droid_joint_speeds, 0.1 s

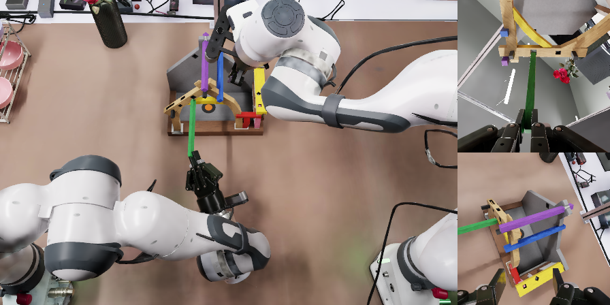R joints 39 -1 13 -112 -20 134 -8, 438 -39 398, 45 18 -87, 86 -35 37, 61. L joints -87 46 -5 -109 81 60 -24, 273 79 208, 88 35 33, -1 71 -71, 11. Camera -188 0 1147, 45 -2 -89, -1 -100 1

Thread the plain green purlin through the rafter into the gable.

[0.00, 0.00, 0.00, 0.00, 0.00, -0.01, 0.00, 0.31, 0.02, -0.01, 0.01, 0.00, 0.02, 0.01, 0.00, 1.00]
